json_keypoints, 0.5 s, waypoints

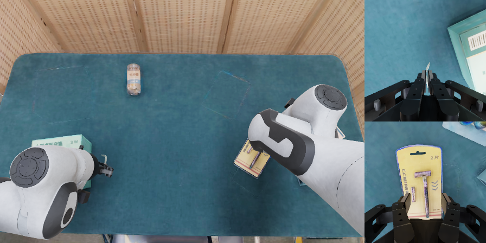R 510 -282 91, -1 6 -100, -57 -82 -4, 50. L 377 249 125, 21 -4 -98, 21 98 0, 4. Camera 245 -13 876, 37 3 -93, 9 -100 0
{"right": {"points": [510.4, -288.7, 210.5, 529.5, -253.2, 92.2, 489.9, -311.0, 89.3]}, "left": {"points": [351.8, 254.6, 241.9, 379.4, 260.9, 124.7, 374.4, 237.6, 124.7]}}

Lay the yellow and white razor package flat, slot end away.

{"right": {"points": [508.1, -277.0, 207.8, 525.2, -247.0, 87.6, 490.6, -307.8, 87.9]}, "left": {"points": [352.7, 254.8, 241.7, 379.5, 259.2, 124.4, 375.3, 239.6, 124.4]}}
